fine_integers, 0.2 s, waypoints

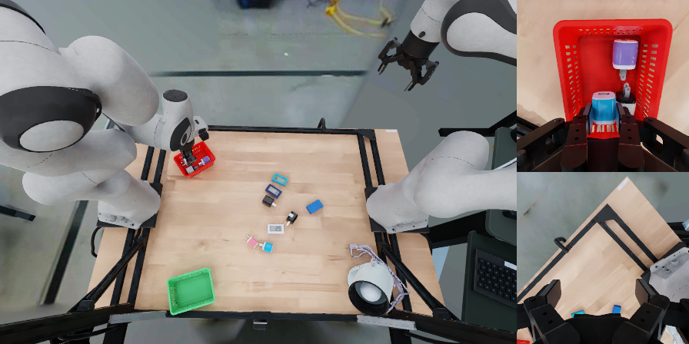R 296 -375 397, 0 0 -100, -70 -71 0, 85. L 186 310 61, -13 12 -98, -80 -60 3, 27. Camera -258 30 930, 41 -1 -91, 2 -100 2
29615,-37513,39733,29042,-11959,48,8495,18648,30981,6060,-27528,13743,2685,2654

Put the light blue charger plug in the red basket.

29615,-37528,39750,29038,-11962,48,8494,19228,30932,5643,-26558,13308,2785,0
